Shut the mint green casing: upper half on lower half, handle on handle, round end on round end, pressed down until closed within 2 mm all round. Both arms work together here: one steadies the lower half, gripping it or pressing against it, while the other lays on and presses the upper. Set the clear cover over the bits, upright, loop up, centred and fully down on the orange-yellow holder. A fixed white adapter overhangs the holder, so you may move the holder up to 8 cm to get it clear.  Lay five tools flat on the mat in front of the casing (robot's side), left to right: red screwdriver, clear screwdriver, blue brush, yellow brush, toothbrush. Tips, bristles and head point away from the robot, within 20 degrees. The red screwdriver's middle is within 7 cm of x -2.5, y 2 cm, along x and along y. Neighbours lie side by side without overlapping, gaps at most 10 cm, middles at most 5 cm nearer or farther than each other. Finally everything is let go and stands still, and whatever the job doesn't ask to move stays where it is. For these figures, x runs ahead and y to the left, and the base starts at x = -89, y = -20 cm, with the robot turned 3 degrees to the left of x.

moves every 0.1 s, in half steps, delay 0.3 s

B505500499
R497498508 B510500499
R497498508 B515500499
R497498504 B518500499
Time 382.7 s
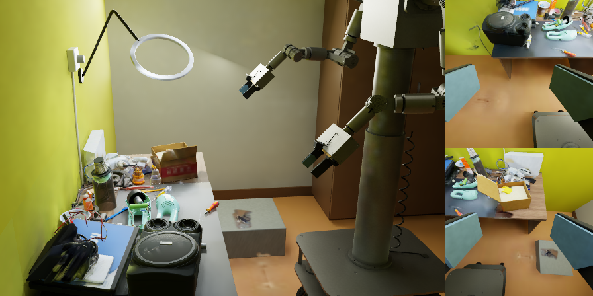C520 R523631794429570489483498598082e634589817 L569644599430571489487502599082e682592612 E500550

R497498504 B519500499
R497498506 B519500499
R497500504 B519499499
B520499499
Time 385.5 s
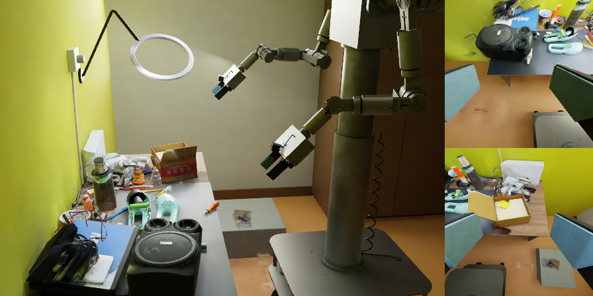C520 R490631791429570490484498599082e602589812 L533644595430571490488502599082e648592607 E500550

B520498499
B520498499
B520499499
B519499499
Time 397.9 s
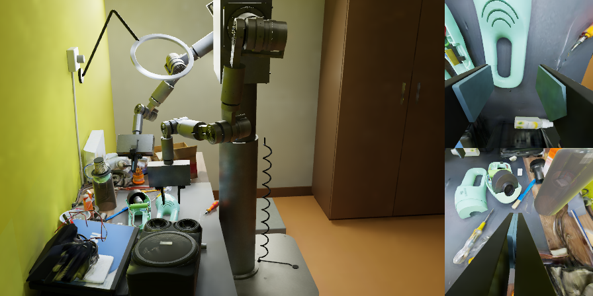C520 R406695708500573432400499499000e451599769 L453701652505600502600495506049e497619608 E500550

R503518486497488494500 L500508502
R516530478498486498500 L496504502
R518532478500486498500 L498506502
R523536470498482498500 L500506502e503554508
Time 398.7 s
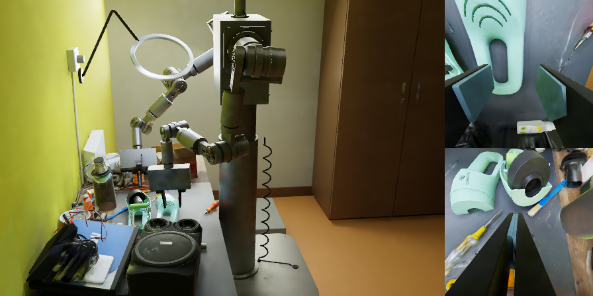C520 R417707696517572432403499476000e451614763 L454705654507600501600493501049e496637611 E500550

L502480498
L502480498
L500486500
L500492498
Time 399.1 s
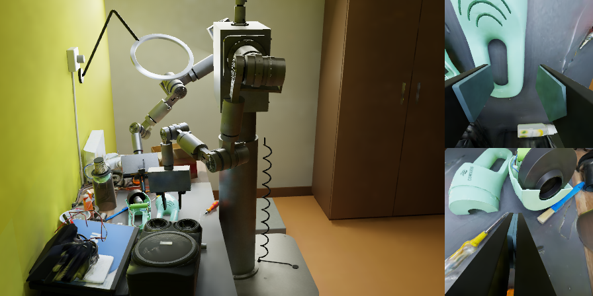C520 R418709694520572433404499471000e450618761 L454706654507600501600493501049e496642612 E500550

L500496498
hold
hold
hold
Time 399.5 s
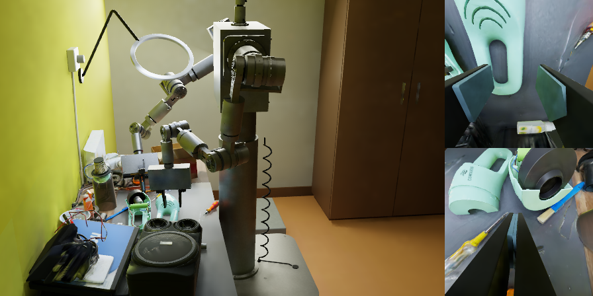C520 R418709694520572433404499471000e450618761 L454704654507600501600493501049e496643612 E500550

R501508492 L500516504
R500512484 L501530506
R498514482 L502536504
R498514482 L500536502
R499512486 L500534502
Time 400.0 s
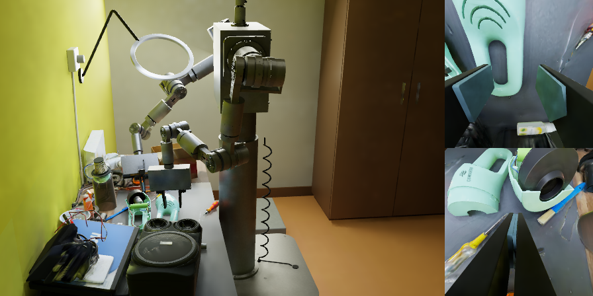C520 R418710692520571433404500471000e450619761 L454707654507600501600493501049e496644612 E500550

R501508490 L500534500
R501504492 L500526500
R499504494 L500520500
R501500494 L502516498
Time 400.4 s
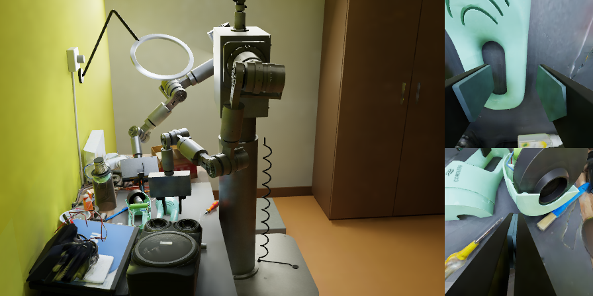C520 R418712689520572433404500472000e450622759 L454713655507600501600493501049e496648612 E500550

R501502494 L502516500
R501502494 L500510500500502500466
R501502494 L500506500500502500466
R500502496 L500502500500500500481
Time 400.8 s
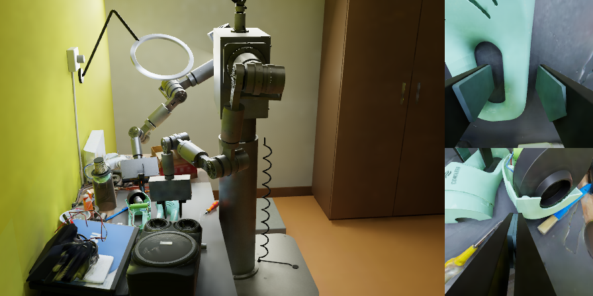C520 R418712688520572433404500472000e451622758 L454717655507600501600493501049e496649612 E500550

L500502500500500500486
L500502500500500500486
L500500500500500500486
L500484498
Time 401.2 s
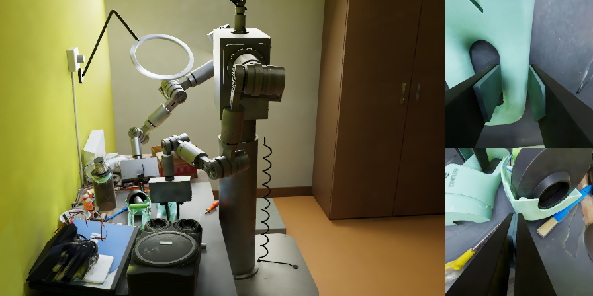C520 R418712687520572433404500471000e451623758 L454718655507600501600493501029e496649612 E500550

L502468498502498500490
L497448494508496501490
L493434487512496501490
L474438481514496503490
L458442477516496504490
L441452470512494501490
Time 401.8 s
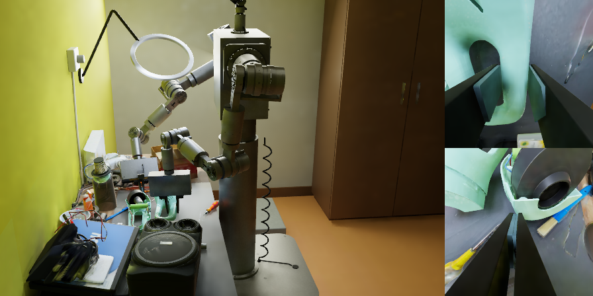C520 R418712687520572433404500471000e451623758 L454707654507600506600493503029e495649610 E500550

L427462466510492499490
L421482467508490497490e438468463
L423500470505490494490e435464465
R500500498 L442510476502492496490
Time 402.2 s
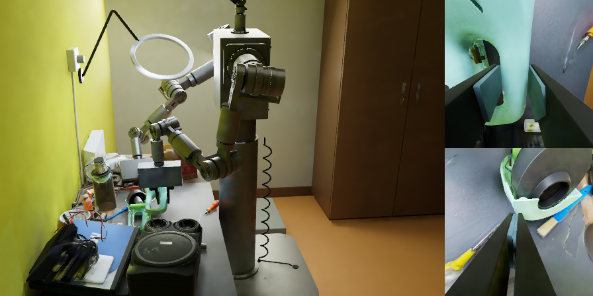C520 R418712687520572433404500471000e451623758 L442696648506598516600493506029e489646605 E500550

L459516488502494496490
R500502498 L482524498
L496528504
L502526504e499500490
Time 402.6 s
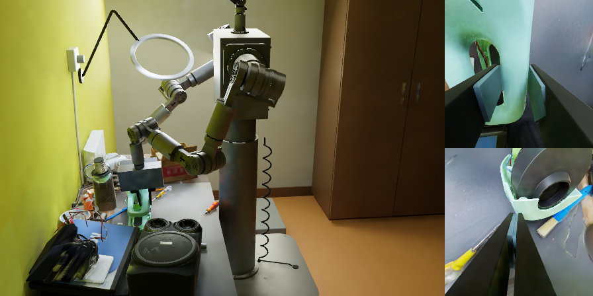C520 R418712687520572433404500471000e451623758 L429698642509598519599488512029e480641601 E500550

L504522504e497500488
L502522500
L502520502
L502512502
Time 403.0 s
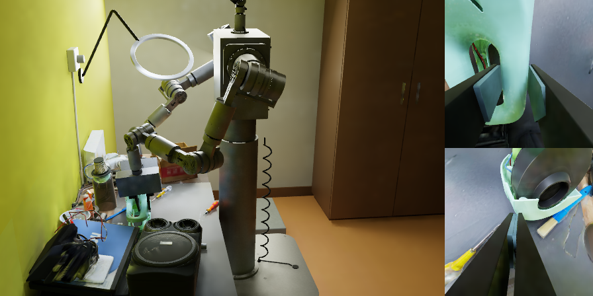C520 R418712687520572433404500471000e451623758 L428703644509598520599489512029e479640601 E500550

L502504500
hold
hold
L500502502
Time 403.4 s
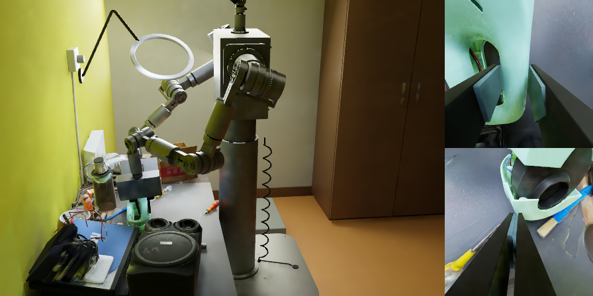C520 R418712687520572433404500471000e451623758 L429705644509598520599488513029e479640600 E500550

L500504502
L500506500498500502490
L502506502
L502506504
L500506502e495498489
L500504502e495498487
L500504500
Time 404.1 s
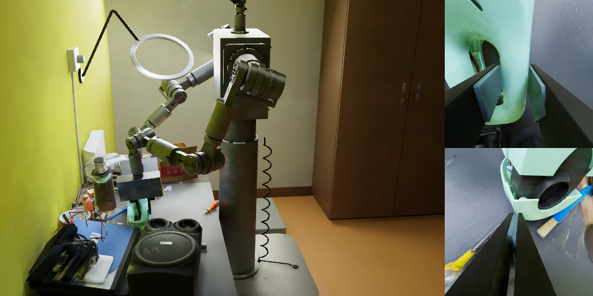C520 R418712687520572433404500471000e451623758 L429706645508598519599489512029e479640600 E500550

L502506502500498502490
L502506502
L502506502
L500506502498500502490
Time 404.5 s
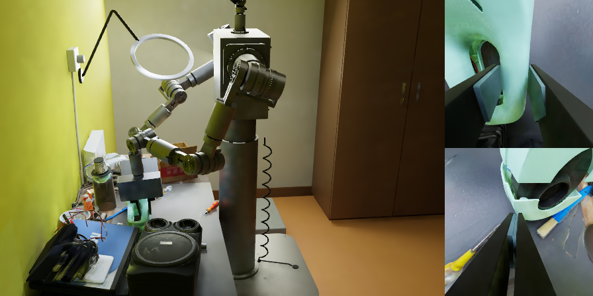C520 R418712687520572433404500471000e451623758 L429707646507598520599490512029e479640600 E500550

L500506502
L502504502e493496491
L502506502e493496489
L498506500
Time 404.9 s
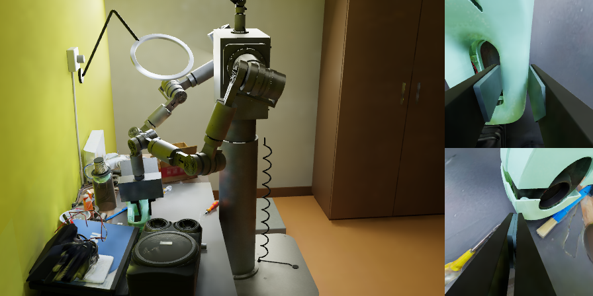C520 R418712687519572433404499472000e451623758 L429708646506598519599491512029e479641599 E500550

R500502498 L500504500
L500506500
L500506502
L500504502
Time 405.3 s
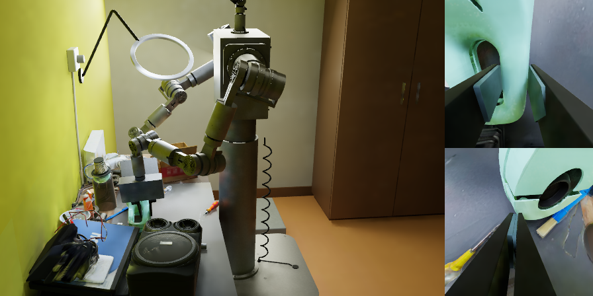C520 R418712687519572433404499472000e451623758 L430709646507598519599491512029e479640598 E500550

L500506502
R500502498 L500506502
L500506500
R500502498 L500506502
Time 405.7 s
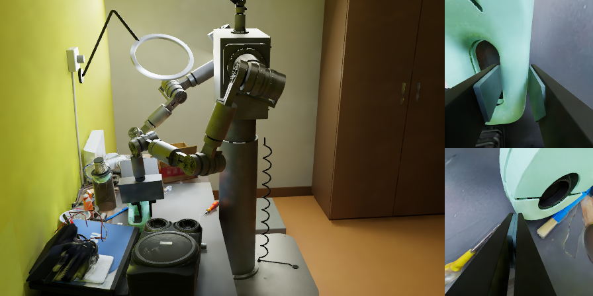C520 R418712687519572433404499471000e451623757 L429710646507598519599491512029e479640598 E500550

L500506502
R500500500 L500500500
L500500500
hold
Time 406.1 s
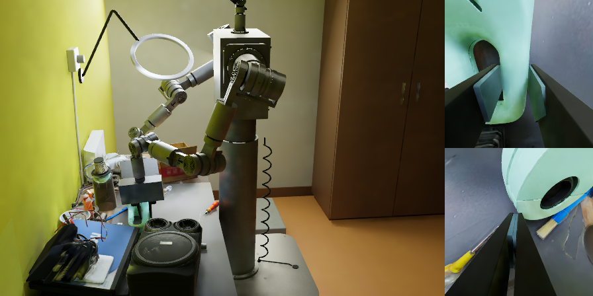C520 R418712686519572433404499471000e451623757 L429711646507598518599491512029e479640599 E500550

hold
R500502498
L500502500
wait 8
L500502502500500500517
L500502502500500500517
L500502500500500500509
hold
hold
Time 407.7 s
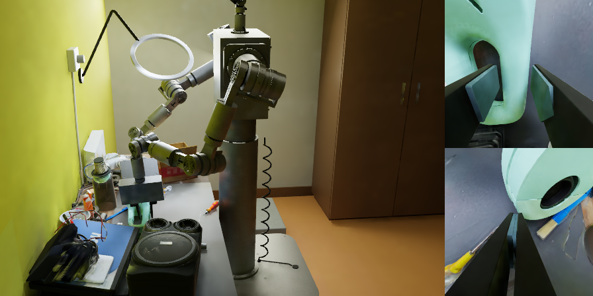C520 R418712686520572433404499471000e451622757 L429711646506598518599491513044e479640599 E500550

hold
R498494518 L498482496
R498486538 L499464494
R494466552 L501448492498494498500
R490450559 L503440492498490498500
R485428567e557608625 L514448502495474493495e498506504
